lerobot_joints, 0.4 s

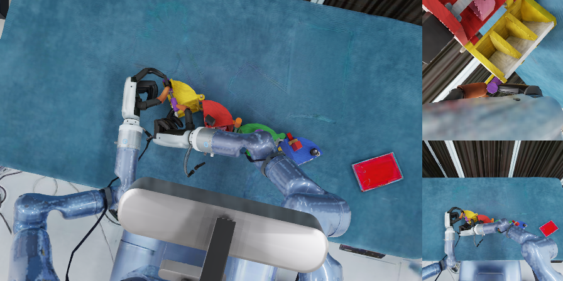R joints 99 -94 -2 -53 -132 34 -44, 455 145 150, 92 29 -27, -40 63 -66, 14, tips 4 103 105, -8 118 132, -13 79 74, -29 85 66, -47 88 59. L joints -32 -111 -28 -72 55 73 -31, 505 182 178, 56 -81 17, 82 57 2, 25, tips -2 102 111, 15 127 134, 23 76 92, 36 81 76, 55 87 71. Camera 216 -5 1103, 18 4 -98, 23 -97 0
{"right_j1.pos": 99.2, "right_j2.pos": -93.9, "right_j3.pos": -2.3, "right_j4.pos": -53.2, "right_j5.pos": -132.1, "right_j6.pos": 33.7, "right_j7.pos": -44.5, "right_grip.pos": 13, "right_thumb_x.pos": 3.7, "right_thumb_y.pos": 103.4, "right_thumb_z.pos": 104.8, "right_index_x.pos": -7.8, "right_index_y.pos": 117.5, "right_index_z.pos": 131.7, "right_middle_x.pos": -12.9, "right_middle_y.pos": 78.7, "right_middle_z.pos": 73.8, "right_ring_x.pos": -28.9, "right_ring_y.pos": 84.6, "right_ring_z.pos": 65.7, "right_little_x.pos": -46.6, "right_little_y.pos": 87.7, "right_little_z.pos": 59.0, "left_j1.pos": -32.2, "left_j2.pos": -111.3, "left_j3.pos": -27.9, "left_j4.pos": -72.4, "left_j5.pos": 55.1, "left_j6.pos": 73.2, "left_j7.pos": -31.4, "left_grip.pos": 23, "left_thumb_x.pos": -2.3, "left_thumb_y.pos": 102.3, "left_thumb_z.pos": 111.5, "left_index_x.pos": 14.5, "left_index_y.pos": 127.2, "left_index_z.pos": 134.1, "left_middle_x.pos": 22.9, "left_middle_y.pos": 76.0, "left_middle_z.pos": 91.6, "left_ring_x.pos": 36.4, "left_ring_y.pos": 81.4, "left_ring_z.pos": 75.6, "left_little_x.pos": 54.8, "left_little_y.pos": 87.2, "left_little_z.pos": 71.4}

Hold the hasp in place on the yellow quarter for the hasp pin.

{"right_j1.pos": 100.3, "right_j2.pos": -95.8, "right_j3.pos": -3.9, "right_j4.pos": -48.2, "right_j5.pos": -132.8, "right_j6.pos": 36.2, "right_j7.pos": -41.3, "right_grip.pos": 0, "right_thumb_x.pos": 3.6, "right_thumb_y.pos": 103.3, "right_thumb_z.pos": 105.3, "right_index_x.pos": -7.8, "right_index_y.pos": 117.4, "right_index_z.pos": 131.7, "right_middle_x.pos": -12.9, "right_middle_y.pos": 78.7, "right_middle_z.pos": 73.8, "right_ring_x.pos": -28.9, "right_ring_y.pos": 84.6, "right_ring_z.pos": 65.7, "right_little_x.pos": -46.6, "right_little_y.pos": 87.7, "right_little_z.pos": 58.8, "left_j1.pos": -32.2, "left_j2.pos": -111.3, "left_j3.pos": -27.9, "left_j4.pos": -72.4, "left_j5.pos": 55.1, "left_j6.pos": 73.3, "left_j7.pos": -31.4, "left_grip.pos": 0, "left_thumb_x.pos": -2.2, "left_thumb_y.pos": 102.1, "left_thumb_z.pos": 112.0, "left_index_x.pos": 14.5, "left_index_y.pos": 126.9, "left_index_z.pos": 134.0, "left_middle_x.pos": 22.8, "left_middle_y.pos": 76.0, "left_middle_z.pos": 91.5, "left_ring_x.pos": 36.4, "left_ring_y.pos": 81.4, "left_ring_z.pos": 75.5, "left_little_x.pos": 54.8, "left_little_y.pos": 87.2, "left_little_z.pos": 71.4}
